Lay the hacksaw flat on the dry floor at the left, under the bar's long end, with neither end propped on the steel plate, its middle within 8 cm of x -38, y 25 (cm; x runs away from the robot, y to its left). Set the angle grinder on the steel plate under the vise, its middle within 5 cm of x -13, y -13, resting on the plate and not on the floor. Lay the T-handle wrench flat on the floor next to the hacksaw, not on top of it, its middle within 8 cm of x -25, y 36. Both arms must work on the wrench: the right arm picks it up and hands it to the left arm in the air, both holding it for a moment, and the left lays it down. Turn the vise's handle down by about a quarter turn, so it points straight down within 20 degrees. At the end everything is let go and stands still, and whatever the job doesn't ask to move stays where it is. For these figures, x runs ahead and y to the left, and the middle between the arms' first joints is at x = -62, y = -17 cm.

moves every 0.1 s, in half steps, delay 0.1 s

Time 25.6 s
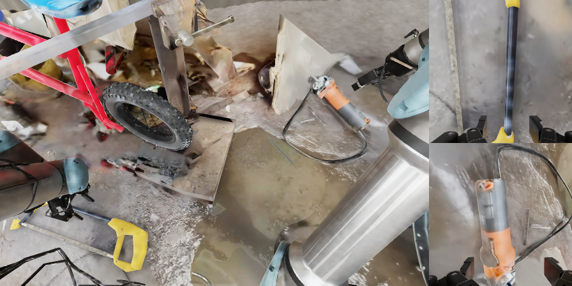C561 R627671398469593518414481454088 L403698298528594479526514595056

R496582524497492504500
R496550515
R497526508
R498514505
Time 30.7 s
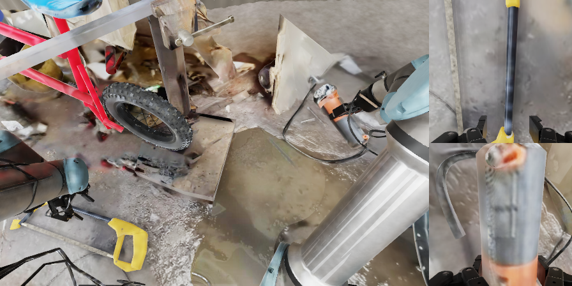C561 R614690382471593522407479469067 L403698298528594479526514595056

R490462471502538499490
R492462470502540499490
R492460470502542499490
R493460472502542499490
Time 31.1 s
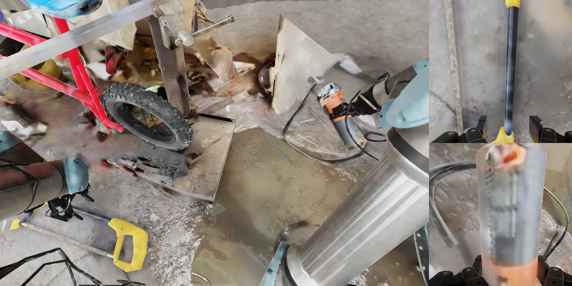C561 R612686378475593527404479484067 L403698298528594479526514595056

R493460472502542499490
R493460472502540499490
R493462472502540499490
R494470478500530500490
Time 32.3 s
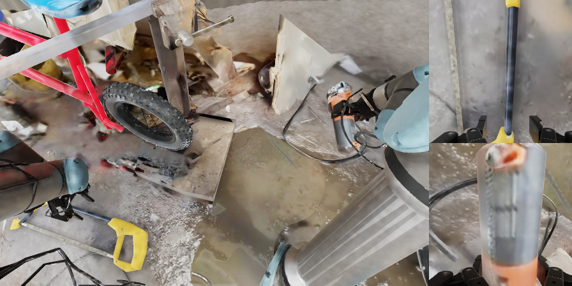C561 R611679373483593533403479510067 L403698298528594479526514595056

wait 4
R485502501
R441506507499500503490
R376514511497502504490
R301520512496502506490
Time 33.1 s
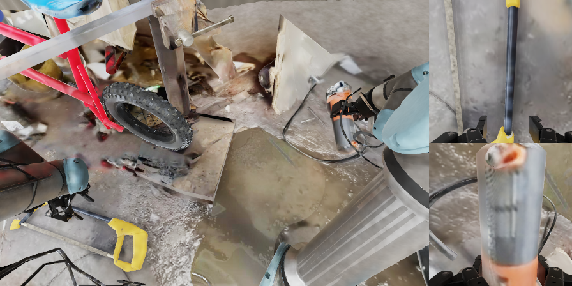C561 R607679374483593533403479509067 L403698298528594479526514595056

R230526503495504507490
R272522498496504506490
R232524479495504507490
R202526454495504509490
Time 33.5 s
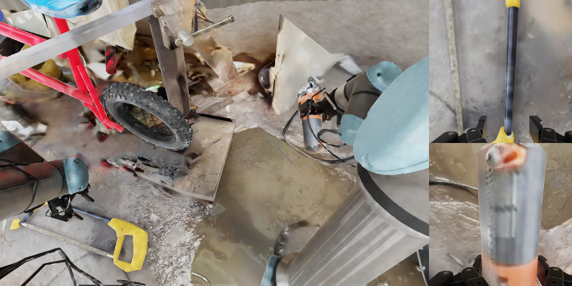C561 R579682375481593531403476511067 L403698298528594479526514595056

R258520456497504508490
R228522430495504509490
R305514442498504505490
R277516417497504508490
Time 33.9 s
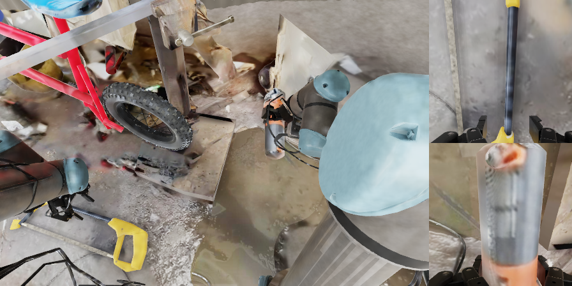C561 R547685369478593530405473513067 L403698298528594479526514595056

R267516396497504508490
R312514411497502508490
R314512397497502508490
R341510402497502508490
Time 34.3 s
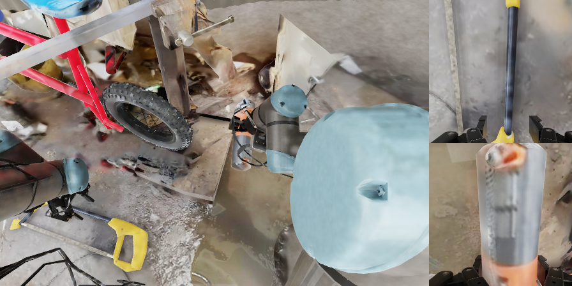C561 R522686358475592529406470514067 L403698298528594479526514595056

R369508415499502507490
R409506437
R446504462
R472502480
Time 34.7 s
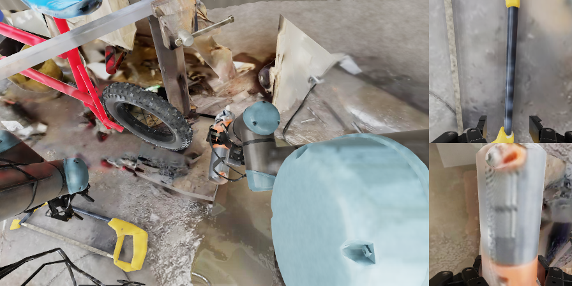C561 R507687349473592529407468515067 L403698298528594479526514595056

R488500490
R496500495
hold
hold
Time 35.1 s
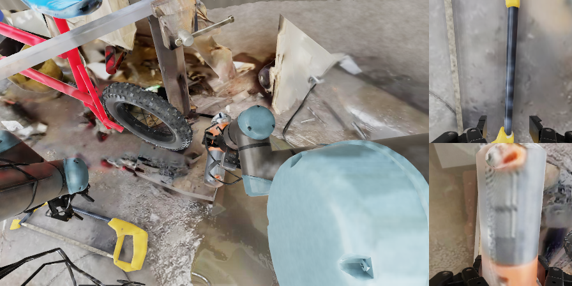C561 R505687348473592529407467515067 L403698298528594479526514595056

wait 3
R494508505
R485516510
R478524515
R473532518
R475536517
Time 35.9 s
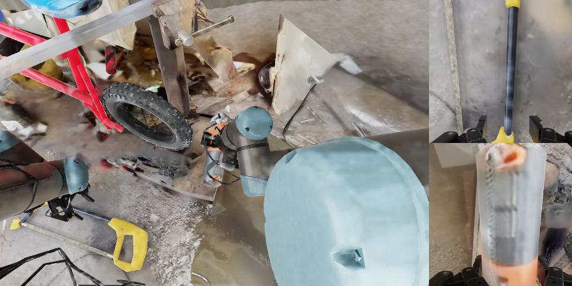C561 R504689349473592529407467515067 L403698298528594479526514595056

R478540515
R483540511
R490540507
R494532505498500501521
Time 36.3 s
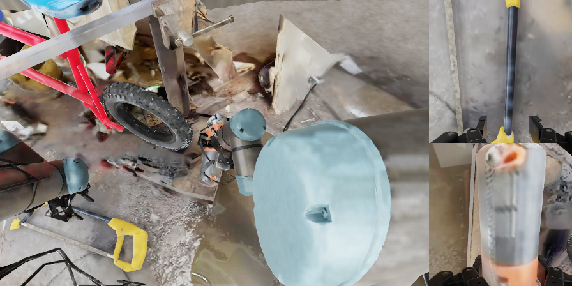C561 R501693350473592529407467515067 L403698298528594479526514595056

R497524504498500501521
R499516503498500501521
R498510501500500500521
R501496497500500500520
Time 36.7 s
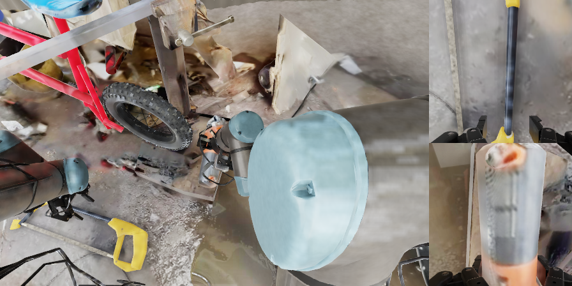C561 R501695351472592529407467515084 L403698298528594479526514595056

R506486490
R509476487
R513466485
R514462484
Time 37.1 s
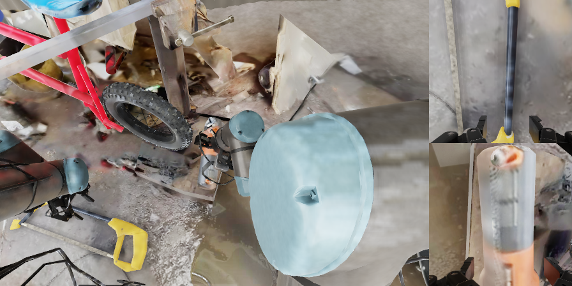C561 R501694350472592529407467515087 L403698298528594479526514595056

R515460481
R514460478
R513460476
R513462472
